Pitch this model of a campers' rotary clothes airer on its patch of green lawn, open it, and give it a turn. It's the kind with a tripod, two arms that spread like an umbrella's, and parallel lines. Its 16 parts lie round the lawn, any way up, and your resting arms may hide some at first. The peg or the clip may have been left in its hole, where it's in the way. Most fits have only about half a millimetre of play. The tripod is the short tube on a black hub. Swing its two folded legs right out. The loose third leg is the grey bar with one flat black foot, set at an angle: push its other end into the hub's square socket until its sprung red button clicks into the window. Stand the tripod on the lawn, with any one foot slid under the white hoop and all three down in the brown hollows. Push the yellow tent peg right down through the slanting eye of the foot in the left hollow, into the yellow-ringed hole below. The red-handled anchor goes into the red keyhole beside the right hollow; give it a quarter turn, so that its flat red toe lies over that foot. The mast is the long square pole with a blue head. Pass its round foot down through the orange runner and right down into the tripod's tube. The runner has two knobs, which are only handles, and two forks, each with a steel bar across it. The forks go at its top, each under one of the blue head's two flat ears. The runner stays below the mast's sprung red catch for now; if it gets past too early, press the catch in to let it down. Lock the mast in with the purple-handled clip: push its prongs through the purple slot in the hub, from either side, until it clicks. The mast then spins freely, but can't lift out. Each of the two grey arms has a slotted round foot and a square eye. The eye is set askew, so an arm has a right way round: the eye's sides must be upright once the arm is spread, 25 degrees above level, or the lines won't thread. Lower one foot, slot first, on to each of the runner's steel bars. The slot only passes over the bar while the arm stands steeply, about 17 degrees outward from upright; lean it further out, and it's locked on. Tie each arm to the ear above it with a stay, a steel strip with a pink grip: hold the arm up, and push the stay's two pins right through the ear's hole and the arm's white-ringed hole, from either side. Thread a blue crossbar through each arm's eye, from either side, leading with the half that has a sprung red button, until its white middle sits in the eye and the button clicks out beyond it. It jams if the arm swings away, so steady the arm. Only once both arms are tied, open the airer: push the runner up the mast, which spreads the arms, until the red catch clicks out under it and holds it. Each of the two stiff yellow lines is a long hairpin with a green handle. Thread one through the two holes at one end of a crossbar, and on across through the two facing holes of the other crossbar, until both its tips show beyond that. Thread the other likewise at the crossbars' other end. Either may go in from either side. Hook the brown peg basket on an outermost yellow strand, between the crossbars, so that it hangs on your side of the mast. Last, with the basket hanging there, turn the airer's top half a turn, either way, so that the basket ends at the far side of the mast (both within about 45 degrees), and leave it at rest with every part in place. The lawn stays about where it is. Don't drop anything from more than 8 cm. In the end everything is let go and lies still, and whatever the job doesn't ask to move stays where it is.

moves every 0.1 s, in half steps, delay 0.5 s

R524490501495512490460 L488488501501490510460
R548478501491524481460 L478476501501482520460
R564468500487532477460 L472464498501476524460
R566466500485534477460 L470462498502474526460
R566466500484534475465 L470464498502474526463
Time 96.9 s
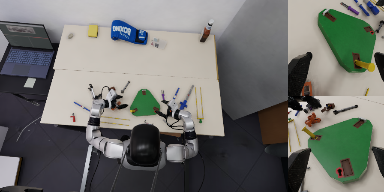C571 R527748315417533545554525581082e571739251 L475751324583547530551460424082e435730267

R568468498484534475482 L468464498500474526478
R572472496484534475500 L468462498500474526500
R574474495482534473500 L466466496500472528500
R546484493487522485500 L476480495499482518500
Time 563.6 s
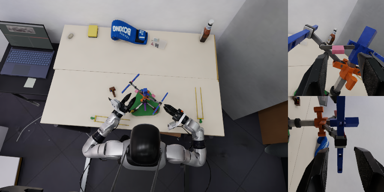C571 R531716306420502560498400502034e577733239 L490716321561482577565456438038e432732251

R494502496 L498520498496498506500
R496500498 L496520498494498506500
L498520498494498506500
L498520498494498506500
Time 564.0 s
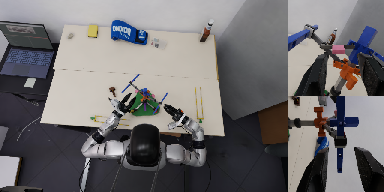C571 R531716306420502560498400502034e577733239 L490716321561482577565456438038e431731251

L498520498496498506500
L500518498496500506500
L500518496496500506500
L498520496496500506500
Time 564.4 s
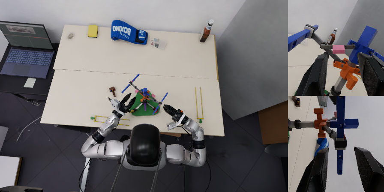C571 R530716305419502559498400501034e577733239 L489716321561482577565456438038e431731251

L498520498496500506500
L498520498494498506500
L496520498494498506500
L498520498494498506500
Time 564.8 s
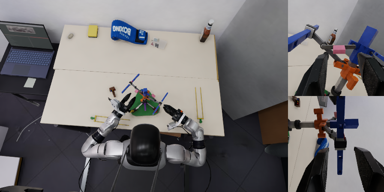C571 R530716305419502559498400501034e577733239 L489716322561482577565456438038e431731251

L498520496496500506500
L500520496496500506500
R491502509 L498518496496498506500
R483502515 L498520498496498506500
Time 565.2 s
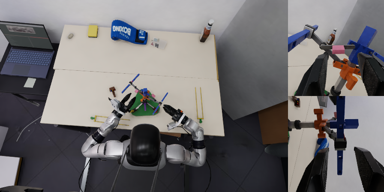C571 R530716305419502559498400501034e577733239 L489716322561482578565456439038e431731251

R481504517 L498520498496498506500
R483506515 L498518498496498506500
R487506513 L498520498496498506500
R487504511 L498520498496498506500
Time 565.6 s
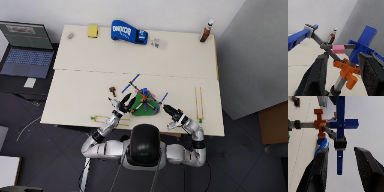C571 R530716305419502559499400501034e576734240 L489716321561482577565456438038e431731251

R487504511 L498520498496500506500
R487504511 L498520498497500508500
R489504509 L498520498494498506500
R494502504500500500466 L498520498494498506500
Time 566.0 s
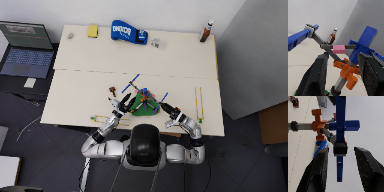C571 R526716308419502558499400501034e576735243 L489716321561482577565455439038e431731251

R498502502500500500466 L498518498496498506500
R500502502500500500481 L500518496496500506500
R500502502500500500482 L500518496496500506500
R500502502500500500482 L500518496496500506500
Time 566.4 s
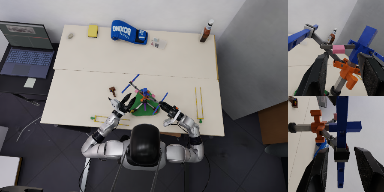C571 R524716310419502559499400501034e576735245 L489716321561482577565456438038e431731251

R500502502500500500482 L500518496496500506500
L500518496496500506500
L500518496496498506500
L498518496496498506500
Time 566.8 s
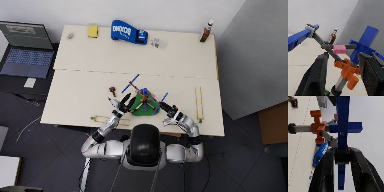C571 R524716310419502558499400502018e575736245 L489716322561482577565456439038e431731251

L500518496496500506500
L500518496496500506500
L500518496496500506500
L498520498496498506500
L498520498496498506500
L498520498496500506500
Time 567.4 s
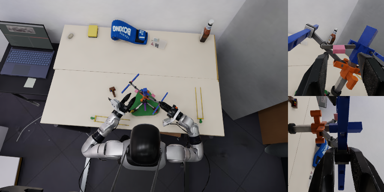C571 R524716310419502558499400501018e575736245 L489716322560482578565455439038e431731251

L498520498497500508500
L498520498495498508500
L498520498494498506500
L498518498496498506500
L500518496496500506500
L500518496496500506500
L508520505496498506500
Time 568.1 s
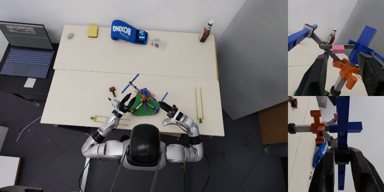C571 R524716310419502558499400501018e575736245 L489716321561482577565456438038e431731251

L513520515496498506500
L515526519495498508500
L511534517493496510500
L509532513493496508500
L507528512493496508500
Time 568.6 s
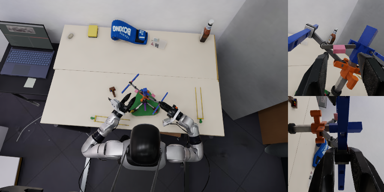C571 R524716310419502558499400501018e575736245 L490716322560481577565455438038e432732252

L507526512495498508500
L509524511495498508500
L507524510495498508500
L502524506495498508462
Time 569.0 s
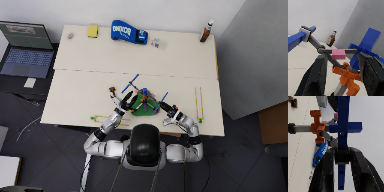C571 R524716310419502558499400501018e575736245 L493716325560481578565455439038e433733256

L498524502495498508462
L498524500497498508476
L500522498497500508481
L500522498497500508481
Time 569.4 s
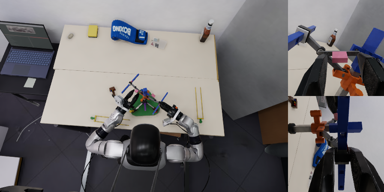C571 R524716310419502558499400501018e575736245 L494716327560482578565455439038e435734258

L500522498497500508481
L500522498497500508490
L500522496497500508490
L500520498496500506490
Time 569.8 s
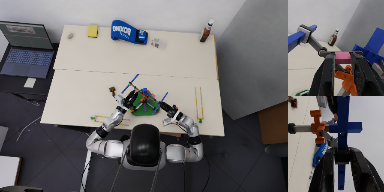C571 R524716310419502558499400501018e575736245 L494716328559482579566455440020e435735259

L502520498494500506490
L502520498494500506490
L502520498494500506490
L502520498494500506490
L502520498494500506490
L502520498494500504490
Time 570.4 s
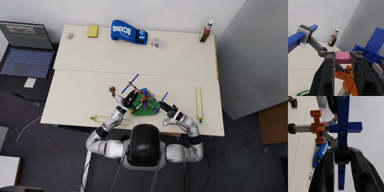C571 R524716310419502558499400501018e575736245 L494716328559482578566456440020e435734259

L500516500496500504490
L500516500
L500516500496500504490
L500516500494500504490
L500516500494500502490
L500516500494500502490
L502516500
L500516500494500502490
